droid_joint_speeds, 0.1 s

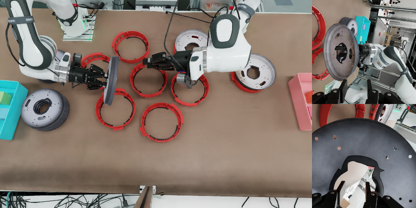R joints 37 10 -26 -132 88 111 103, 489 -202 248, 2 93 -36, -47 33 82, 39. L joints -11 13 -21 -105 -79 123 7, 498 -9 424, -12 -93 -33, 18 -35 92, 39. Camera 881 24 1056, -33 0 -95, -1 100 0

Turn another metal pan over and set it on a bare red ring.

[-0.03, 0.35, 0.23, 0.08, 0.70, -0.59, 0.00, 0.09, 0.00, 0.00, 0.01, 0.00, 0.03, -0.03, -0.02, 0.56]
